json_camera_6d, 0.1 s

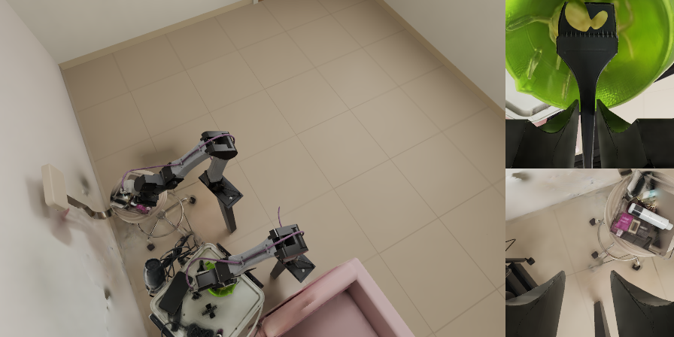R -481 143 1291, -76 39 53, -16 -89 42, 45. L -91 444 1194, -14 43 89, -25 -88 39, 17. Camera 1342, 0 -42 -91
{"right": {"position": [-0.481, 0.143, 1.291], "rotation": [-0.635, -0.236, -0.736, -0.161, -0.891, 0.424], "gripper": 0.045}, "left": {"position": [-0.091, 0.444, 1.194], "rotation": [-0.957, 0.170, -0.234, -0.253, -0.884, 0.392], "gripper": 0.017}}

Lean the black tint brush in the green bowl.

{"right": {"position": [-0.481, 0.144, 1.291], "rotation": [-0.635, -0.236, -0.736, -0.160, -0.891, 0.424], "gripper": 0.045}, "left": {"position": [-0.092, 0.449, 1.198], "rotation": [-0.954, 0.184, -0.238, -0.270, -0.873, 0.407], "gripper": 0.000}}
